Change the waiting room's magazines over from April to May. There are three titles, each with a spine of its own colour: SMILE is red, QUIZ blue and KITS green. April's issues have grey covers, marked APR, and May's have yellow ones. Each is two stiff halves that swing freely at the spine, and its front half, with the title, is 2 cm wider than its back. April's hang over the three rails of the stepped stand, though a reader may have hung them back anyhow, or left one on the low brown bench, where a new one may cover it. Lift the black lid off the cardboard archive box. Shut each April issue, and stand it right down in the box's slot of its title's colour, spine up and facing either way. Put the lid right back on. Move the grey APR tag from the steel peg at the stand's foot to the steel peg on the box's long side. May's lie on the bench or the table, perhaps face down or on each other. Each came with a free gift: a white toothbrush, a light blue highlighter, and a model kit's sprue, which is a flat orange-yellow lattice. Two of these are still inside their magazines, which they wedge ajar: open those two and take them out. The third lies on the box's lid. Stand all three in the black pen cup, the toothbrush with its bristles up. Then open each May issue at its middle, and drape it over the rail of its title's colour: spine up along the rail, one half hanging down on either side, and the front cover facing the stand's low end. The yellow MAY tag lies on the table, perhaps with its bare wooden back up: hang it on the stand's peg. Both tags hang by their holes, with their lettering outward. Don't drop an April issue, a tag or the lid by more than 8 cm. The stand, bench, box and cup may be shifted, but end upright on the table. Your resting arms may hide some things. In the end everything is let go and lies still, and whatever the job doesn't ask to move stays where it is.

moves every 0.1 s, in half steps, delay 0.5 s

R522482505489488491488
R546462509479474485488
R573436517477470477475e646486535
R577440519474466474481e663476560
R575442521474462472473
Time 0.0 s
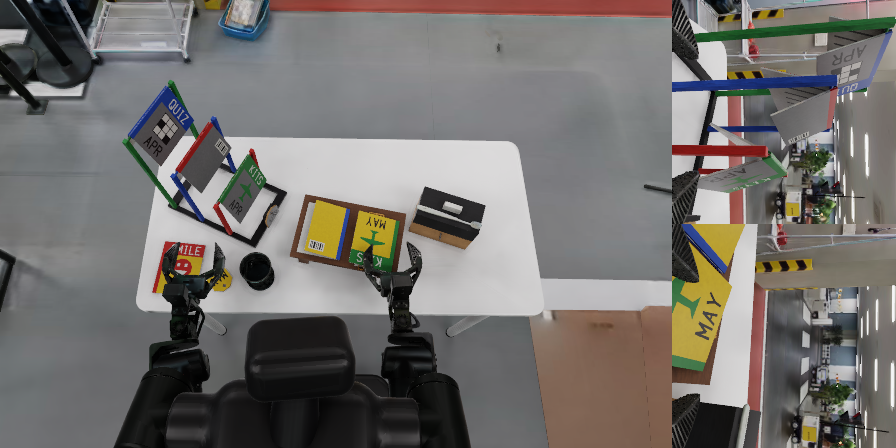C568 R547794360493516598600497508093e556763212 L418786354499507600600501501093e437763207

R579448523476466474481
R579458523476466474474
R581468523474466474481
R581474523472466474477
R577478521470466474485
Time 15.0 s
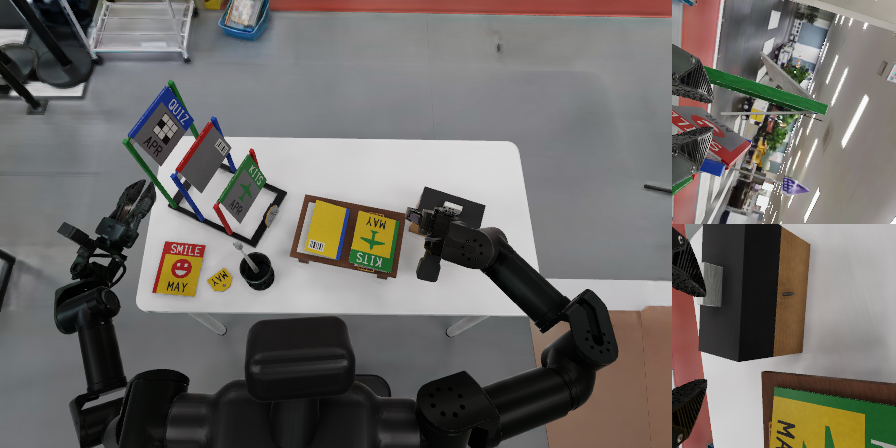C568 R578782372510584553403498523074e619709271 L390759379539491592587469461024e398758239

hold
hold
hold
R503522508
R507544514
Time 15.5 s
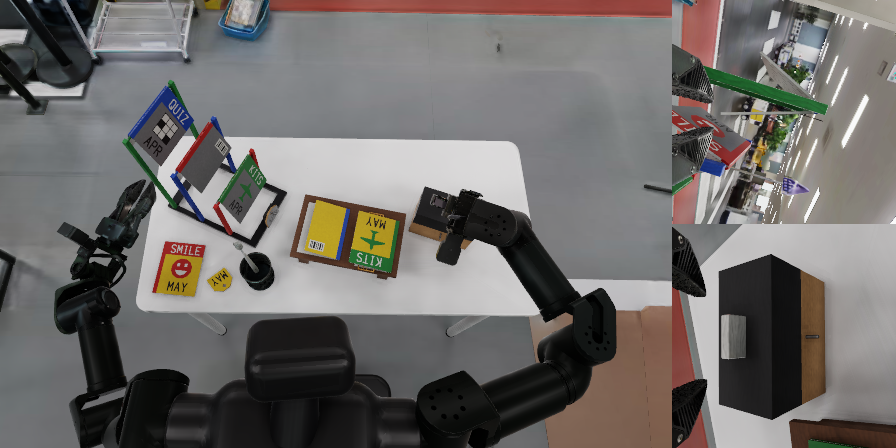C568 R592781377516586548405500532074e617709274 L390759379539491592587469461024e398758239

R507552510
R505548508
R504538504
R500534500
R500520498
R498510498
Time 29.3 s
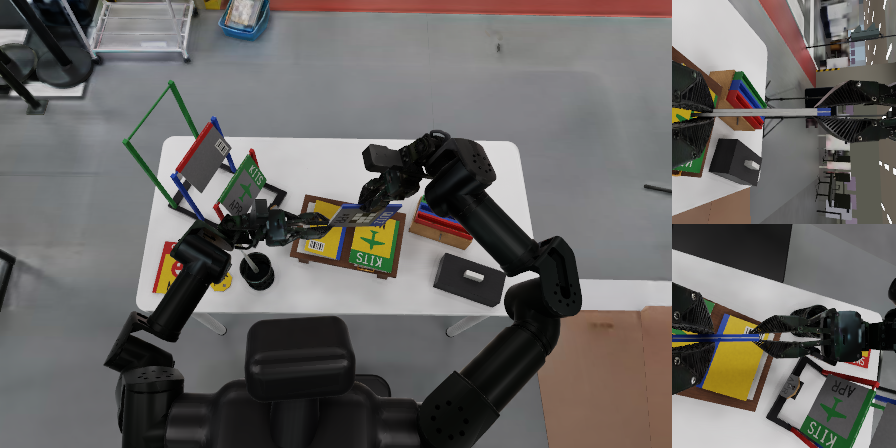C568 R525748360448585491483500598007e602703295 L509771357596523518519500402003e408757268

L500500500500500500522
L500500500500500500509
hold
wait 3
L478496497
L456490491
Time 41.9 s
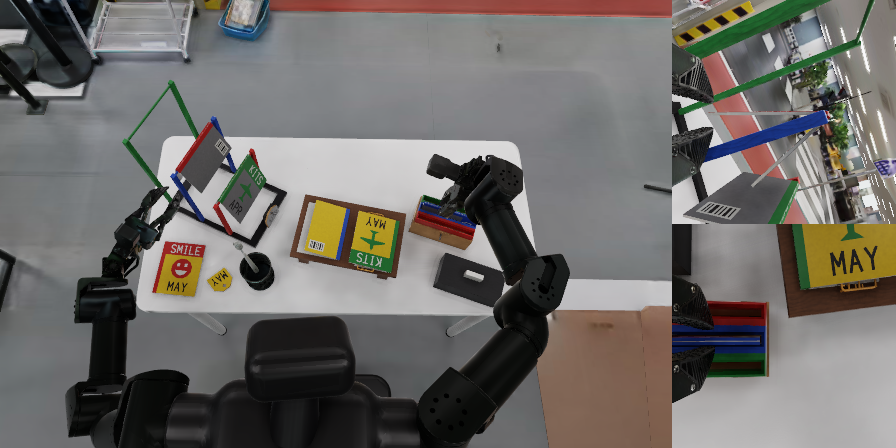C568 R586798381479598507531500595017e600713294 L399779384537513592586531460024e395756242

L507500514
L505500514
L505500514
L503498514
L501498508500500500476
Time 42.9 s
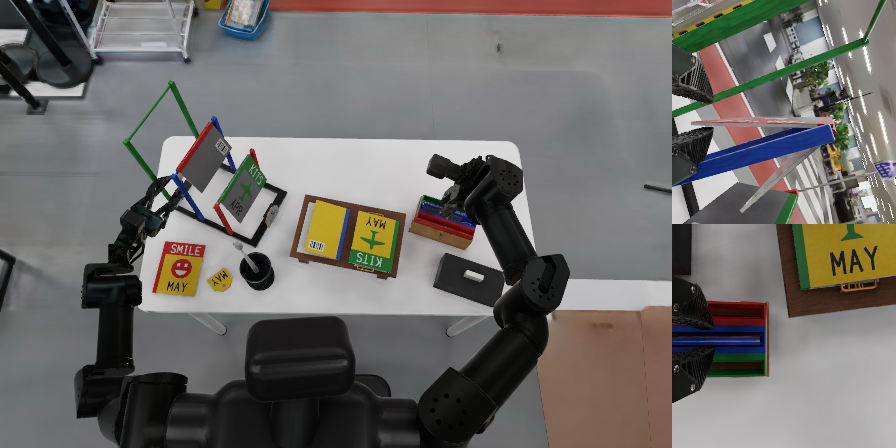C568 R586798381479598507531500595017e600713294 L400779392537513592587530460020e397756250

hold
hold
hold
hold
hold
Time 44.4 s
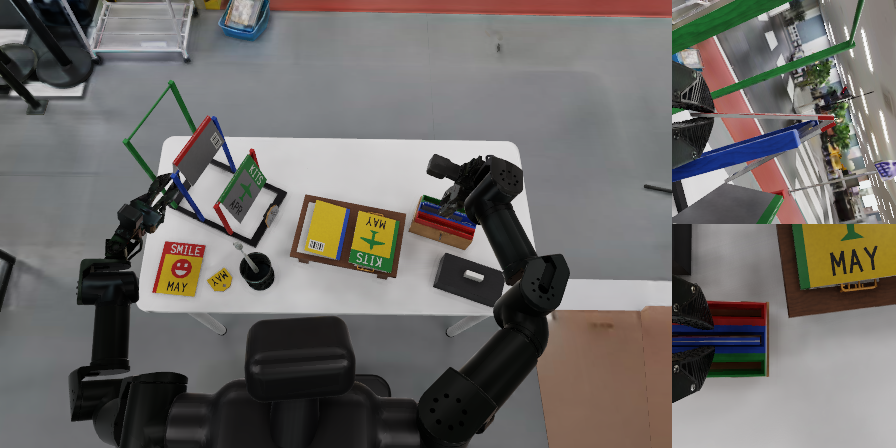C568 R586798381479598507531500595017e600713294 L401772392538514592587529460004e394754249

L588430463490528503497
R504470498 L609454455486532503497
R506440496 L613468455486532503497
R482418493502494504500 L619490453486534503497
R453412487501488508500 L623504454484536505497
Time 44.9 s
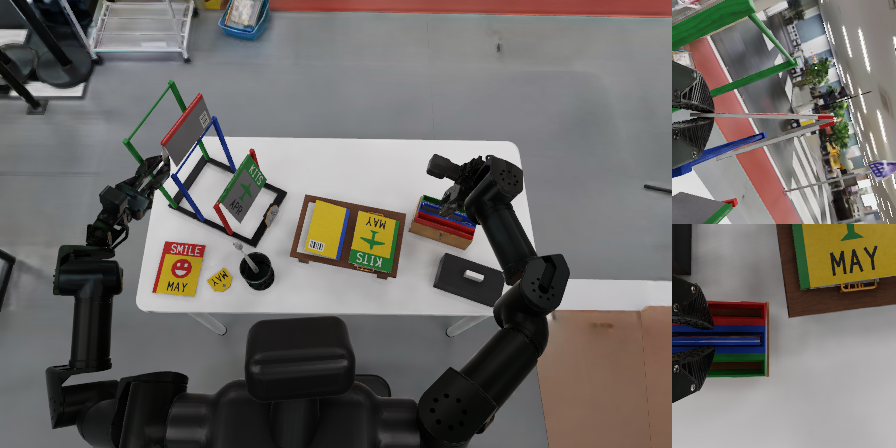C568 R586798381479598507531500595017e600713294 L404749391540516590586529457004e388749247

R425416483503482512506 L621518453484536503497
R411422480503478514506 L619522453486534503497
R405426476501478514508 L617534453484534503497
R407426476503478514505 L617536453484534503497
R407424476503478514506 L613546457484532503497
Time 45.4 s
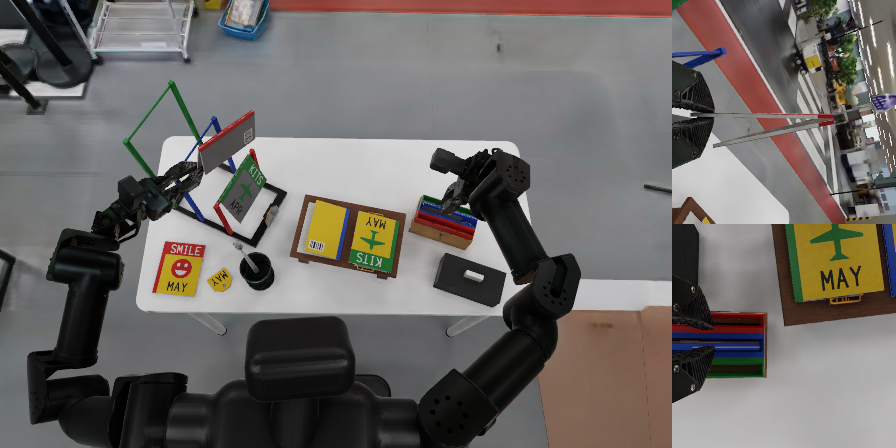C568 R584786379477597505529502596017e603709292 L431742380563528573569523431003e382743250

R409426476503478514505 L611554457486532501497
R405426478503478514500e487496513 L603566460486530501497
R403426476501478514500 L599572460486528501497
R403428476501478514500 L584570467488524501497
R405428476503478514500 L570564472490520501497
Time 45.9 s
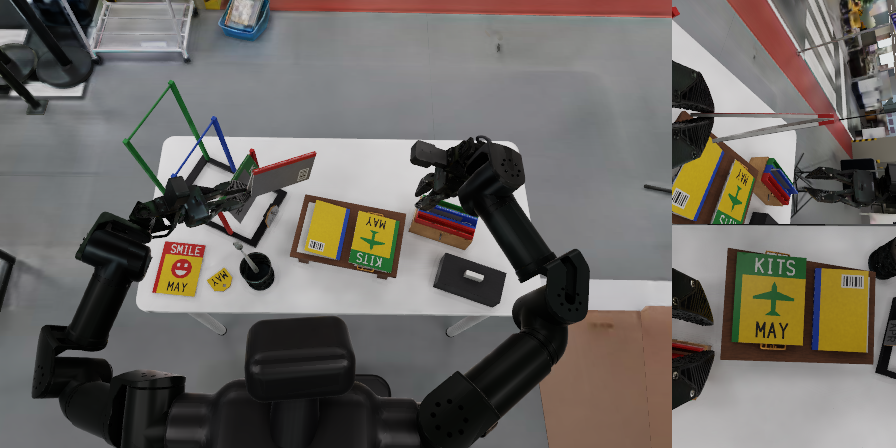C568 R561767373464593501510503599025e606704291 L461750368580538546545513411003e384741259

R419436479503482512500 L537536484494510502497
R431446482501484510500 L512510493
R462470492502492506500
R486488499
hold
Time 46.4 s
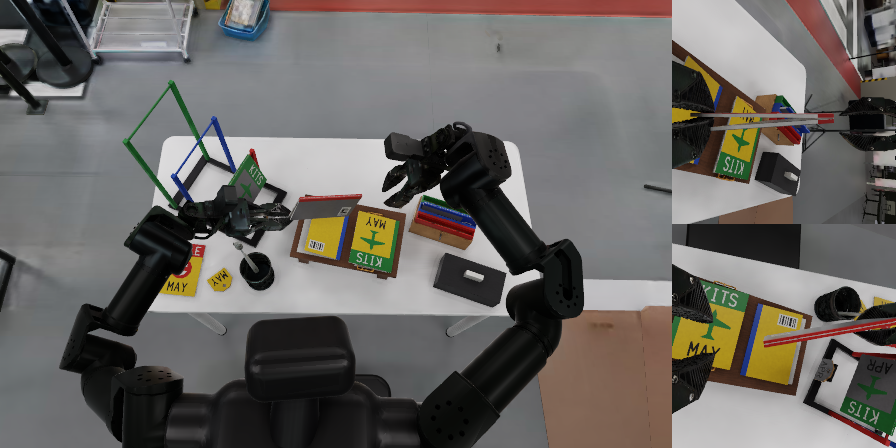C568 R537749367453588493491502600029e603702295 L485767359588544521522502403003e392746268

hold
hold
R490516497
R482534495500498502500
R477544491
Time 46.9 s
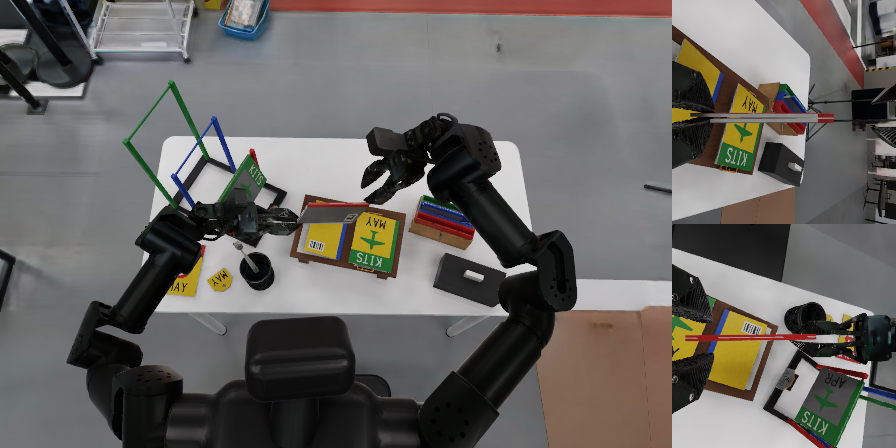C568 R526740364448585490482500598029e599701298 L488770358588544518519500402003e394747270

R475544490
R479536491
R483532491
R482530493
R482530493
R490520495
R496510498
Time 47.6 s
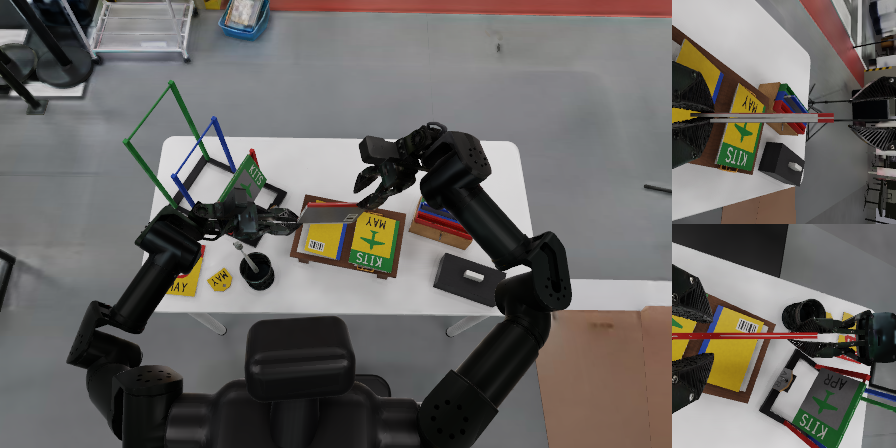C568 R522747363447584491482499598029e599704298 L488770357588544518519501402003e394747270

R498506498500498500470
R500504498500498500470
R500504500498500500479
R500504500498500500493
R500504500500500500493
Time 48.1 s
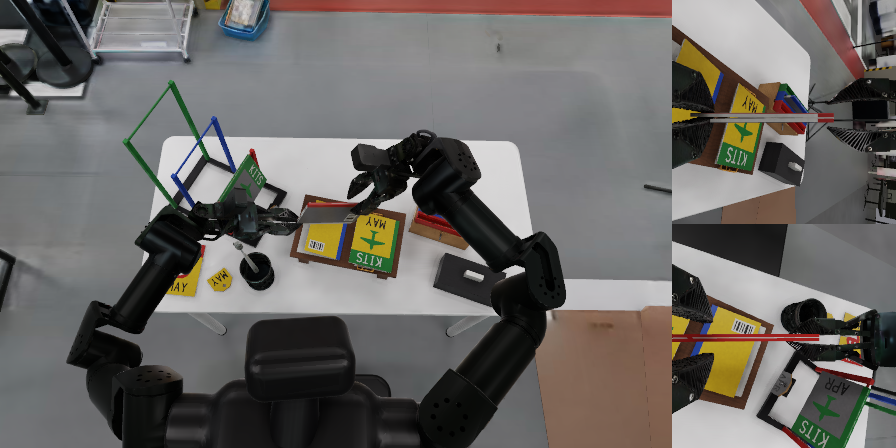C568 R518752362447584490481500598029e598707298 L488770357588544518519501402003e394747270

R502504498500500500493
R502504498
hold
hold
hold
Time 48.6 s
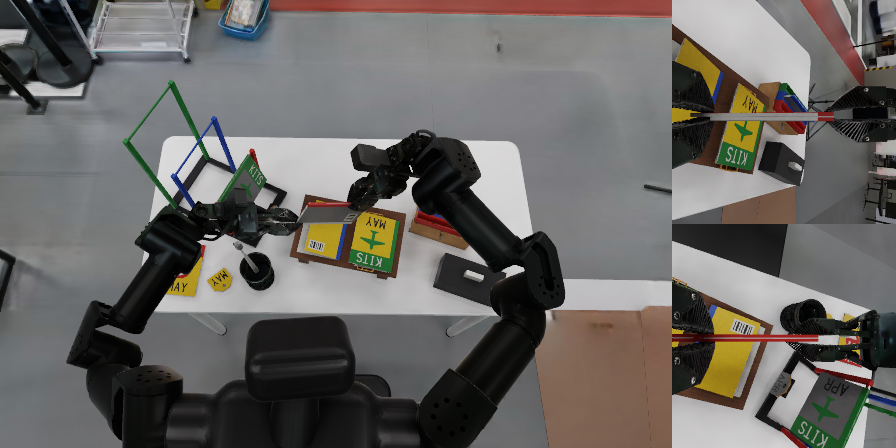C568 R518753362447584490481500598007e597707298 L488770357588544517519500402003e394747270

hold
hold
L500498502500500500528
L500498502500500500528
L500500500500500500522
L500502498498500500508
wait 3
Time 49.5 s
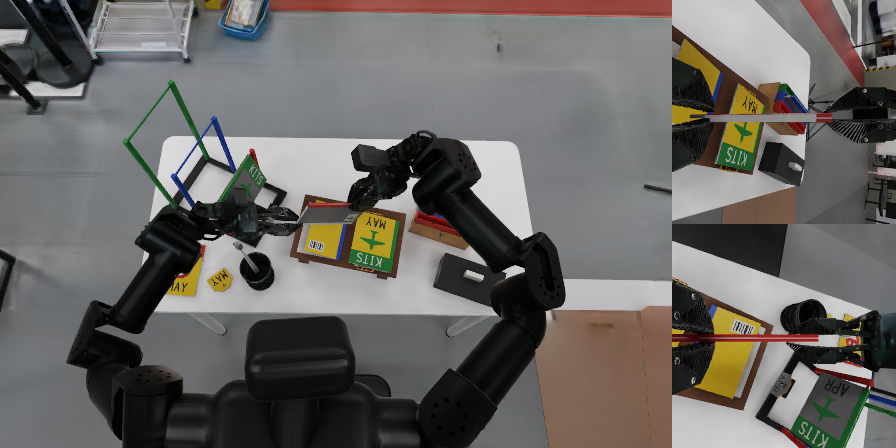C568 R518753362447584490481500598007e598707298 L488770358588544518519501402015e394747270

hold
L482492495
L462482492
L446476495
L446474493
L468484496
L488494501
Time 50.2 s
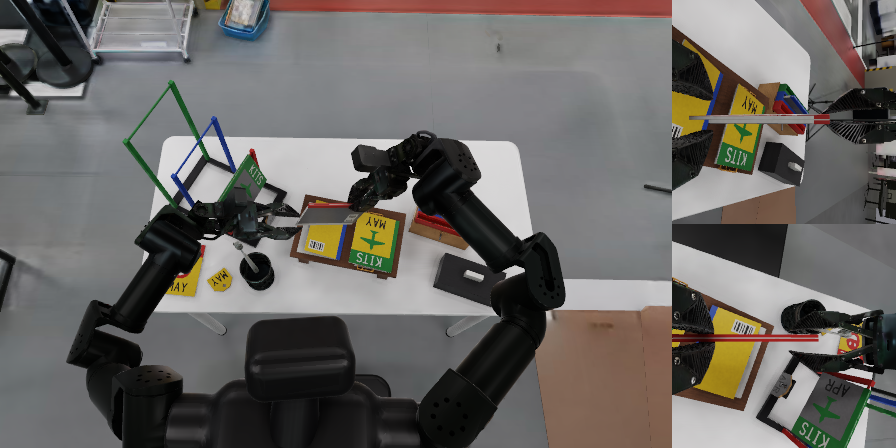C568 R518753362447584489481500598007e598707298 L488770357588544517519500402029e394746270

hold
hold
R532502504500506494493 L466480504502494494500
R564506508499512488493 L431460508503486490500
R599508512499518484493 L397454516503474486500
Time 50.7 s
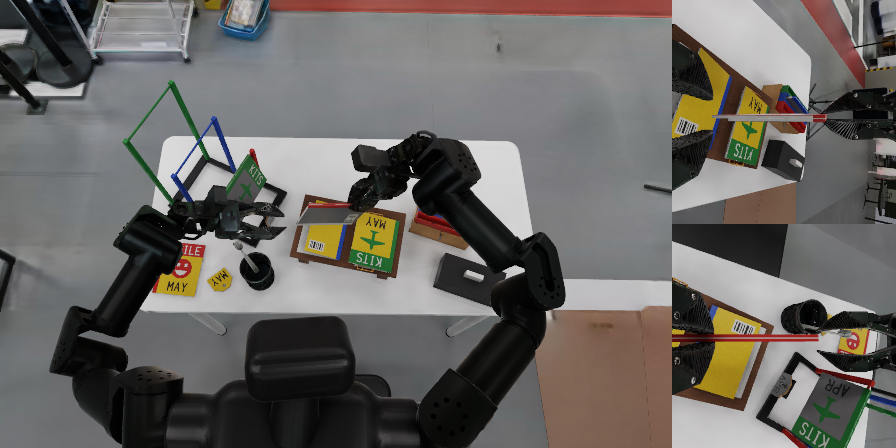C568 R518753362447584489481500598007e598707298 L478766356588545517519500402029e388743266

R614510511499520482493 L385452515505470482500
R622510512499524480493 L377476512503462478500
R620510511499522480493 L375494512504456474500
R620510511499522482493 L389530505502452472495
R621512514497524482493 L404552504502450470495
R623512514497524480493 L424580495500450468495
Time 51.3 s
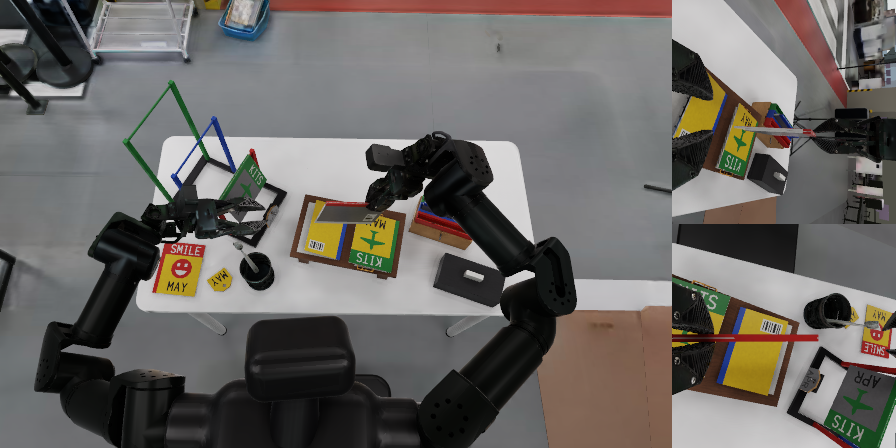C568 R533755364454588494490502599007e602705294 L464757357589536528531499405029e384742257

R622512512499524480493 L434592496502450468500
R622510512499524482493 L464614492500456470500
R624510512497524482493 L484626493500458472500
R604520510499520484493 L515634489500466476500
R584530507499516488493 L531634488499472478500
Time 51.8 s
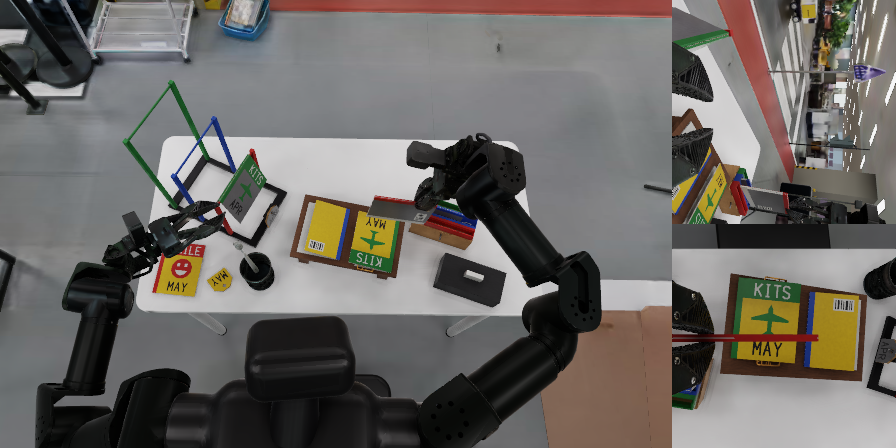C568 R563758367470595500510503599007e609701288 L438759361576512564565491424026e389749234

R546544501498508494493 L535616490499480482500
R518554497 L539602492499484486500
R504536494 L522556499500490494500e519508523
R502514496 L516520501e491500509
L508500500
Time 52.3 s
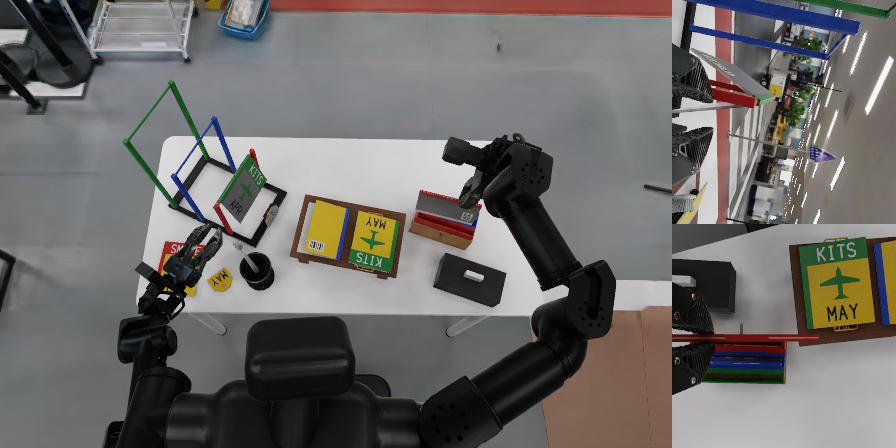C568 R592762371486599504529500596007e612699285 L431787359548494588584476452024e413763222

L508502500
L506502500
L506500500
L506500498
L506500498
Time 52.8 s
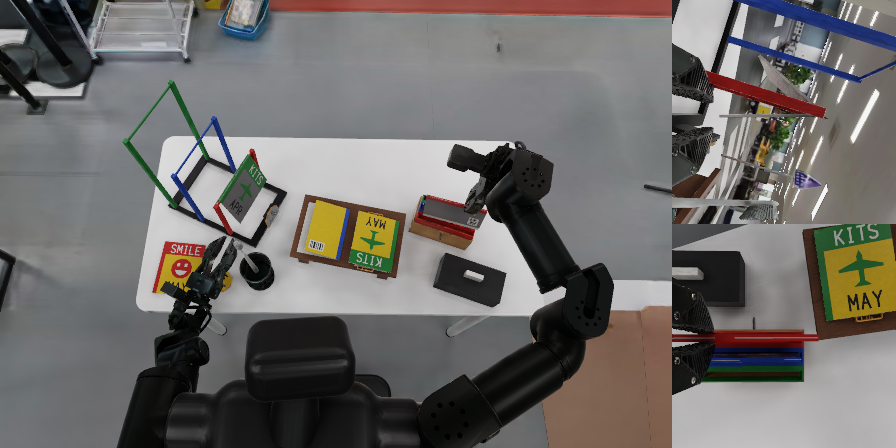C568 R596769370488599504531500595007e612701284 L435803358538491592587469461024e424768226

L506502498
L506502498
L506502498
L506500498
L506500498
L504502498
L504502498
L504502498
L504500500
L504500500
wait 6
R500506500
R498512500
R498516500498500498493
R498516500
R498514500
R496512500
R492512501
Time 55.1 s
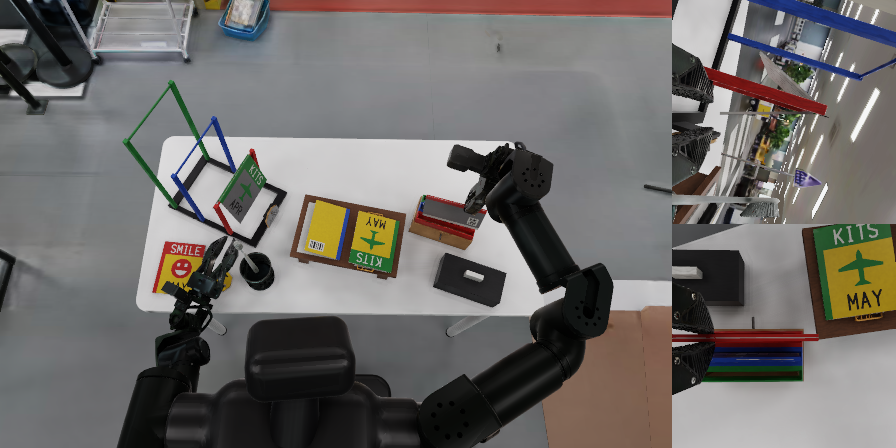C568 R596770371488599504531500595007e612702285 L436803358538491592587469461024e424768226

R490512501
R490510501
R494508500
R498510498502500502493
R502514496502500504493
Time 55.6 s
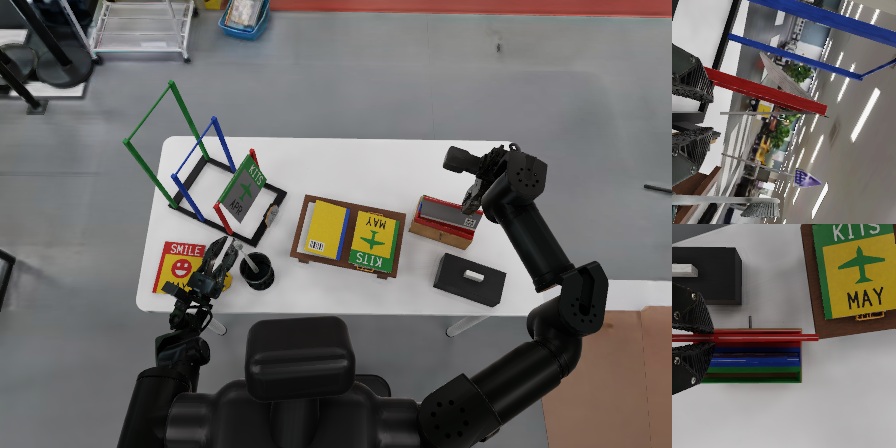C568 R594773371488599504531500595007e611703286 L436803358538491592587469461024e424768226

R506514496502500506493
R506512496502500506493
R506508496
R506508496500500504493
R508512497502500506493
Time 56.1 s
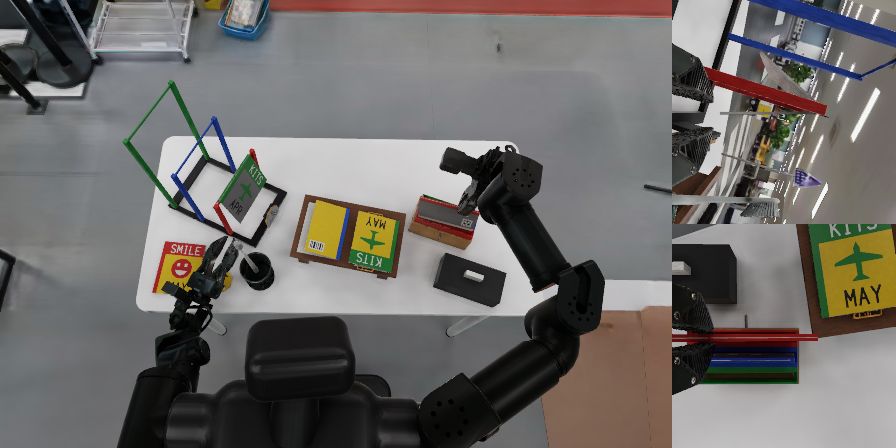C568 R593775372488599504532500595007e611704286 L436803358538491592587469461024e424768226

R508514497
R508514497502500504493
R508508497
R508508497500502502493
R506510498
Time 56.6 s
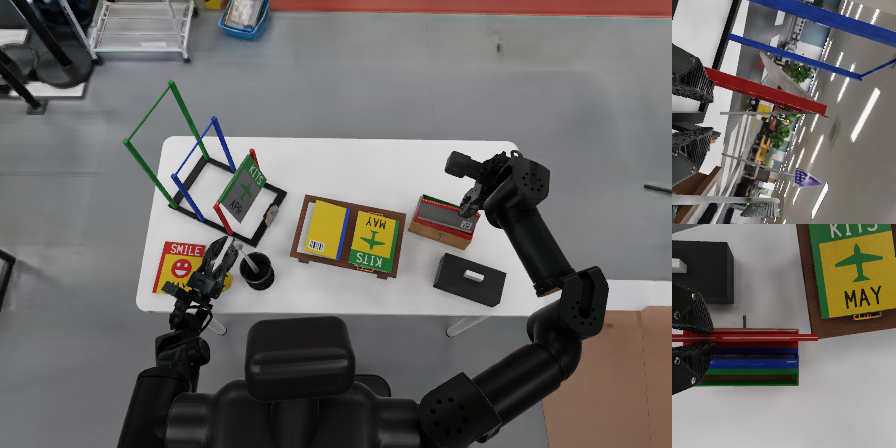C568 R594778371483598505531500595007e612705284 L436803358538491592587469461024e424768226

R508514499500500502493
R508514497502500504493
R508510497
R508502499
R504500500
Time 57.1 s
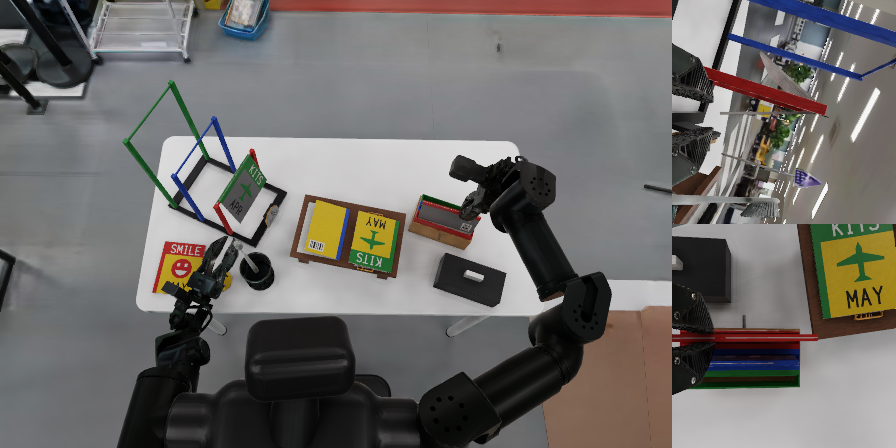C568 R595780371480598506532500595007e613706282 L436803358538491592587469461024e424768226

hold
hold
hold
hold
hold
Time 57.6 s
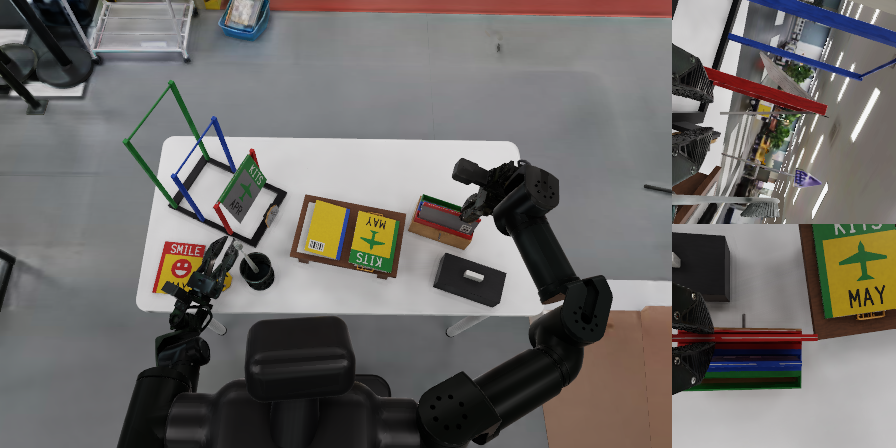C568 R596783370478597507531500595007e613707282 L436803358538491592587469461024e424768226

R504518498
R504536498
R502546498
R500548498
R498546498
R498544496
R498534496
R498528496
R498516498
R498508498
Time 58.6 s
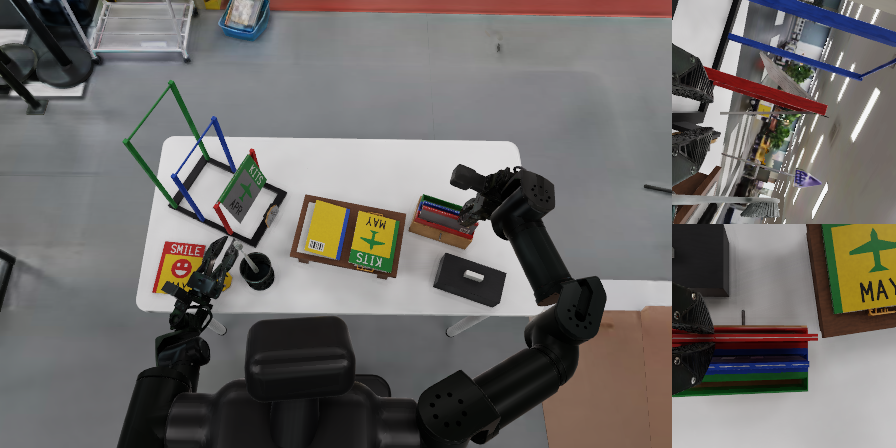C568 R597791371478597508532500595007e612709282 L436803358538491592587469461024e424768226

R496502498498500500514
R496502498498500500511
R498502498498500500509
hold
hold
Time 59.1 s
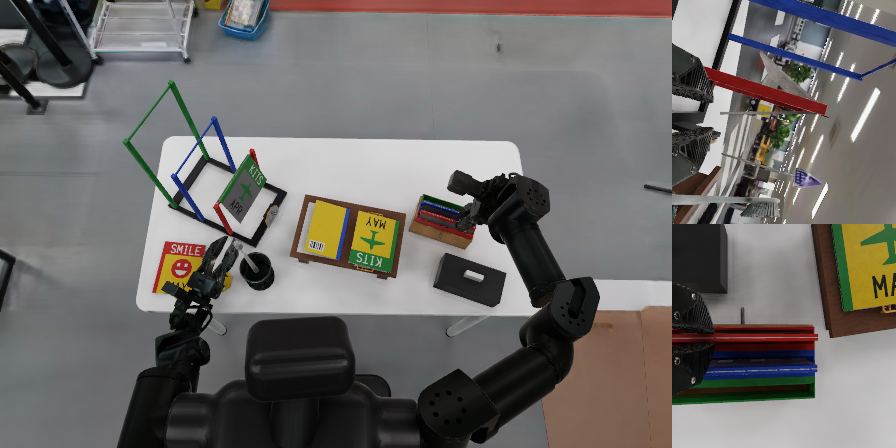C568 R597797371478597508532500595007e611712283 L436803358538491592587469461024e424768226

R496500500
R496500500
hold
hold
hold
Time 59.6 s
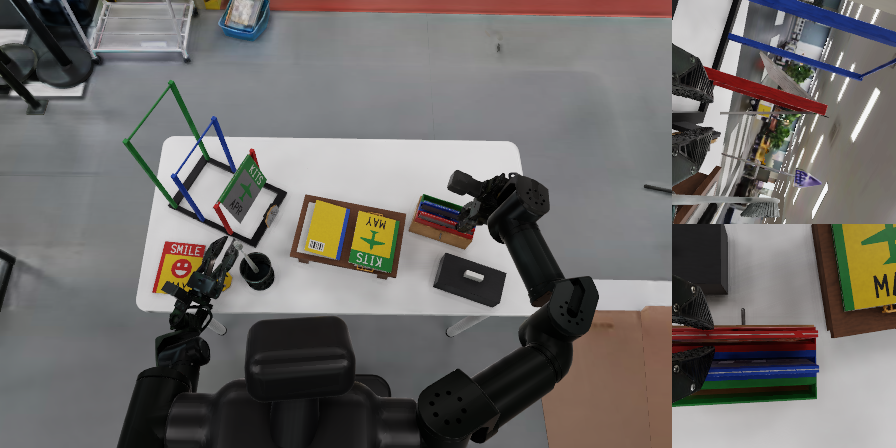C568 R597798370478597507532501595017e611712283 L436803358538491592587469461024e424768227

hold
L507500514
L514498529
L520494539e482500531
L520496539e476498533
L517498521
L515498517500502500500
L511498521
L511496523
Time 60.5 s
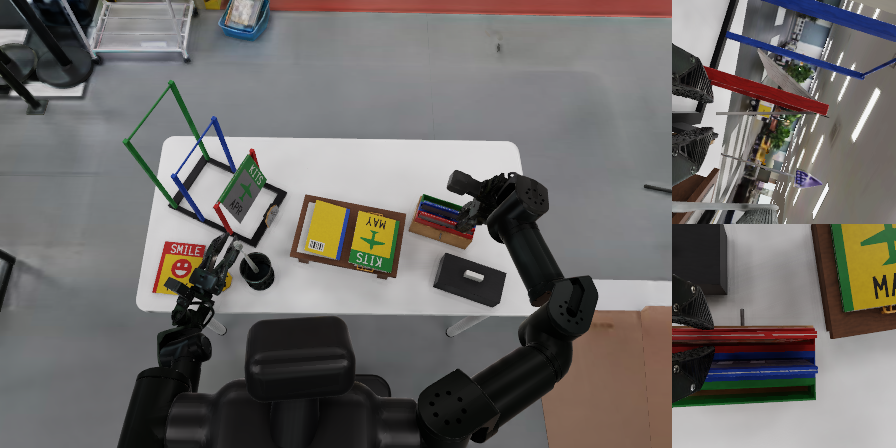C568 R597798370478597506532501595017e611712283 L437803362538491592587469461024e424768229

L513498517e483496515
L513498513e479494513
L516498507
L513496509
L511496511
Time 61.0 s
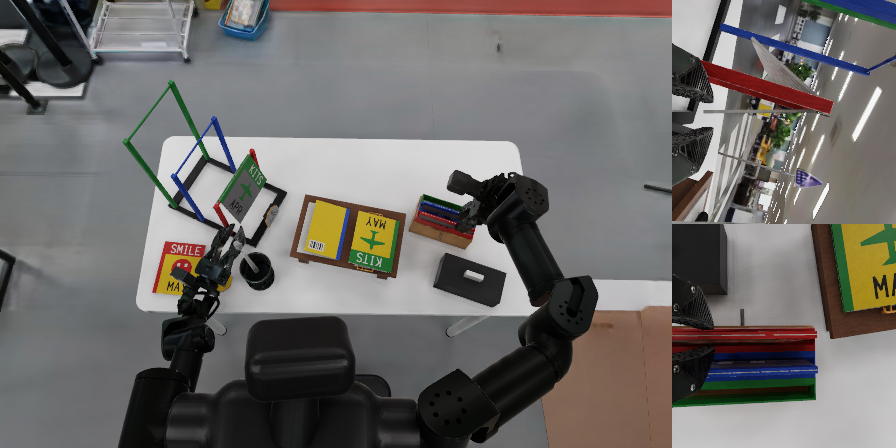C568 R597798370478597506532501595017e611712283 L441802368539491592587469460024e422768234

L511496511
L508500504498500500476e490498505
L504502502498500500476e488496503
L504500498500502500485
hold
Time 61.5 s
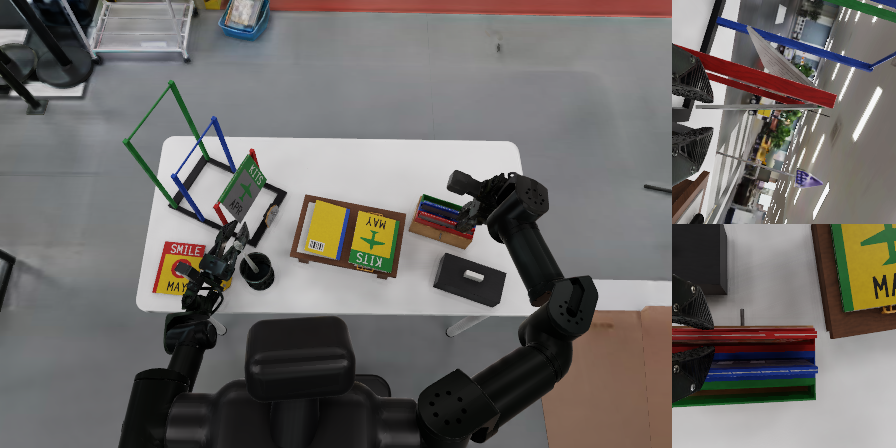C568 R597798370478597506532501595017e611712283 L443801371539491592587469461024e419767237

hold
hold
hold
hold
hold
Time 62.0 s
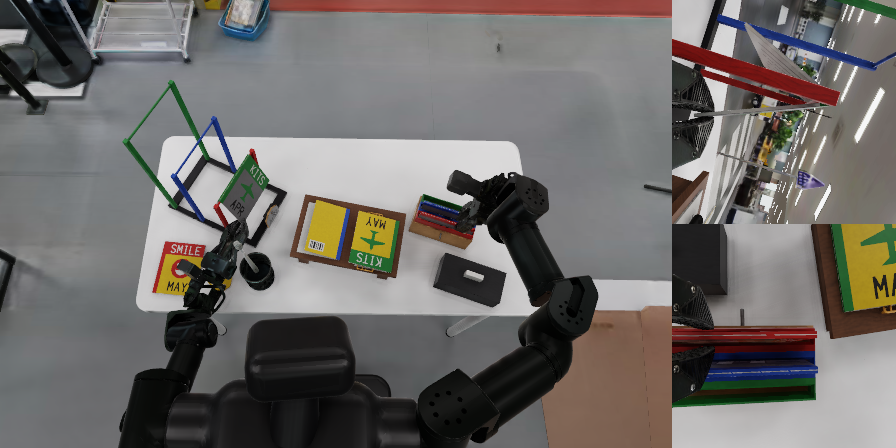C568 R597798370478597506532501595017e611712283 L444802372539492592587469461004e418767238

hold
hold
hold
hold
R504472498 L500480500
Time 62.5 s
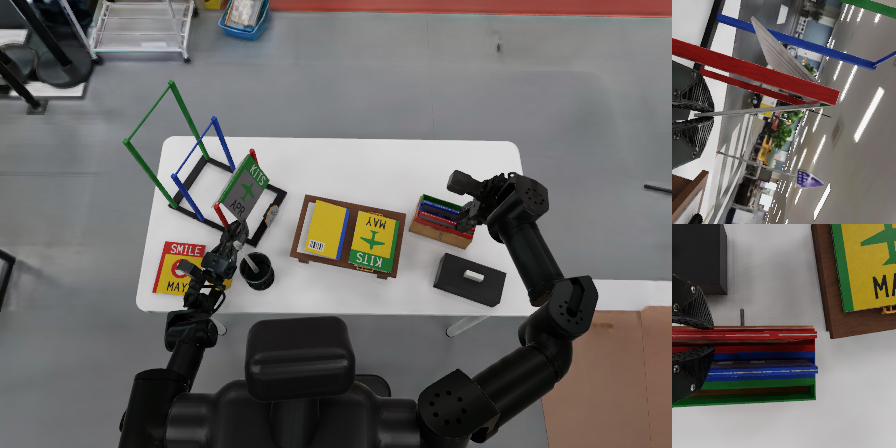C568 R597798370478597506532501595017e611712283 L444802372539492592587469461004e418767238

R506444496 L500460500
R488420499502490500500 L496438500
R464410502504480502500 L492428500
R436412504504470502506 L490412501
R424418501502466502506 L488404501
R412422502502462504508 L490400499
R410424502502462504505 L490400499
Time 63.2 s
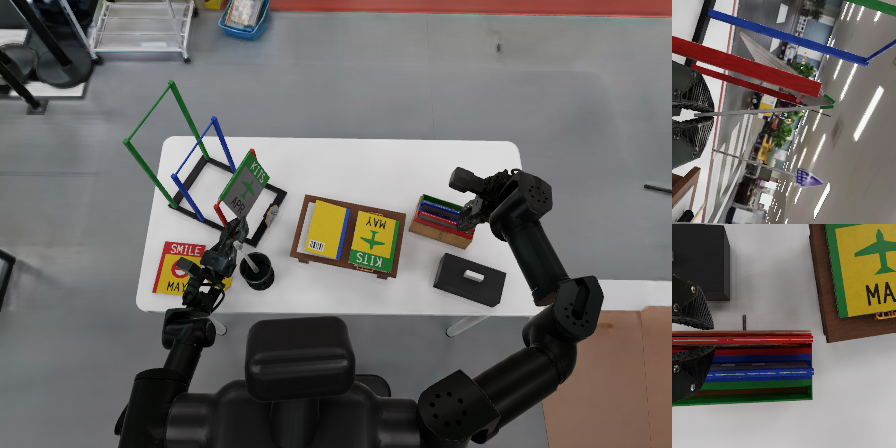C568 R597791369478597505531502595017e612709283 L445796372539492592586469460004e415766236

R414424501502464504506 L529428488501510508497
R412422502504462504505 L566454474503520516497
R412422502504462504500 L596484464501526520497
R412422502502464504500 L615500459499530522497
R414422503502464506500 L621504459499532522497
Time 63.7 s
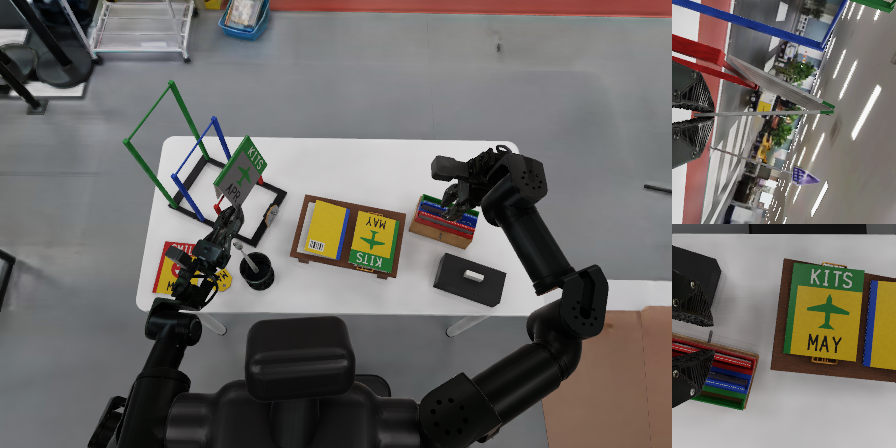C568 R578770368475597498502503600024e611704285 L445775372540493592586468460003e406761230

R414422503502464506500 L621498459501532522497
R428432503502470504500 L621500459501532522497
R438442504502474504500e464456530 L621498459501532522497e505506544
R468468504502488502500e483458513 L621498459501532522497e513508551
R498490506 L621492461501532520497
